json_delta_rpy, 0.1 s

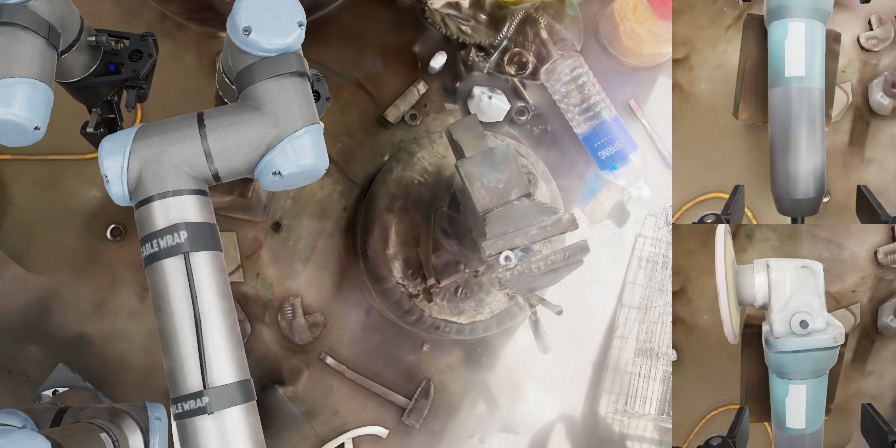R 530 277 324, -22 16 -96, -86 -50 11, 77. L 462 402 323, -6 -22 -97, -86 -49 16, 78. Camera 387 -6 1242, 13 10 -99, 58 -81 0

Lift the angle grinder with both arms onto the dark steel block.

{"right": {"position": {"x": -0.4, "y": 0.3, "z": -0.6}, "grip": 0.89}, "left": {"position": {"x": 0.0, "y": -0.3, "z": -0.6}}}
